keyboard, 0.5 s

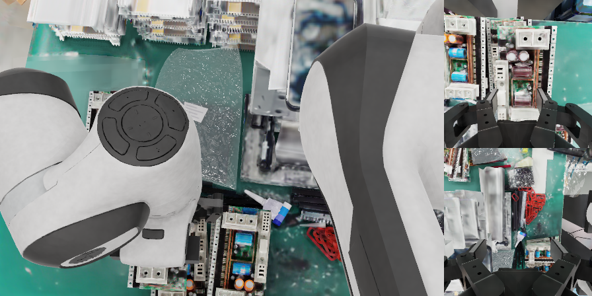R 184 553 204, 1 100 0, -11 0 -99, 85. L -68 743 167, -2 100 1, -100 -2 5, 49. Camera 874, 0 94 33, 100 0 0

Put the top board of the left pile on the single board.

L> a34 f8 w58 q1 l2 x40
